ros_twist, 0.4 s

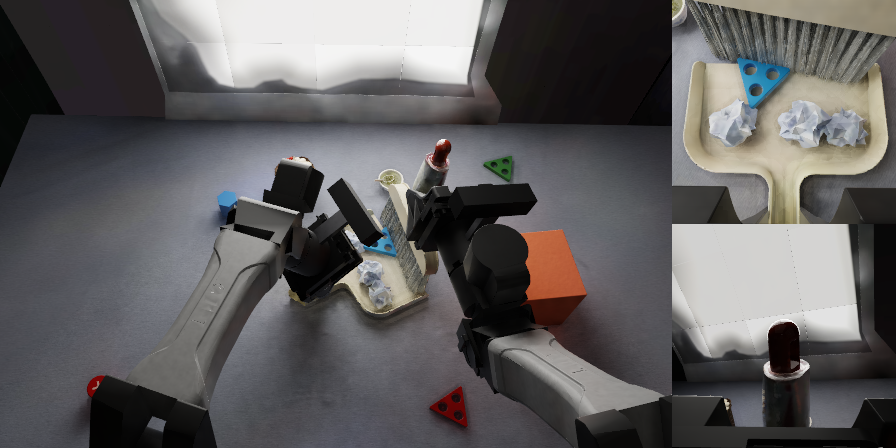R 596 -120 139, 98 20 -2, 19 -95 -23, 31. L 525 26 17, 22 -44 -87, -90 -44 0, 22. Camera 154 7 771, 54 -1 -84, -3 -100 0

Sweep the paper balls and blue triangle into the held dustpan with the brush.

right_twist: {linear: {x: 0.000, y: -0.001, z: -0.003}, angular: {x: -0.01, y: 0.00, z: 0.01}}
right_gripper: {position: 0.000}
left_twist: {linear: {x: 0.000, y: 0.001, z: 0.000}, angular: {x: 0.00, y: 0.00, z: 0.00}}
left_gripper: {position: 0.000}
